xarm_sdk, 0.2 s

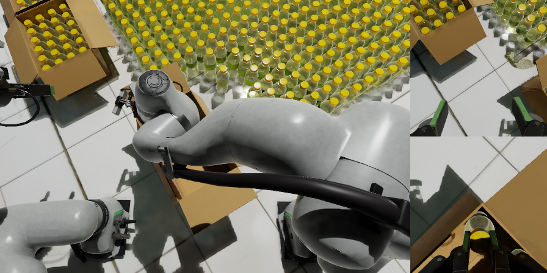R 331 187 176, 5 29 -96, 98 -21 -1, 30. L 349 446 403, 48 1 -88, 1 -100 0, 91. Camera 59 -45 929, 28 4 -96, 1 -100 -4
right.set_servo_cartesian([330.9, 186.7, 175.6, -179.3, -17.2, 77.9])
right.set_gripper_position(278)
left.set_servo_cartesian([348.7, 445.6, 402.6, -179.9, -28.9, 0.6])
left.set_gripper_position(850)

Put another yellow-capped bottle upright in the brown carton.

right.set_servo_cartesian([334.4, 192.7, 167.2, -179.9, -17.9, 78.4])
right.set_gripper_position(3)
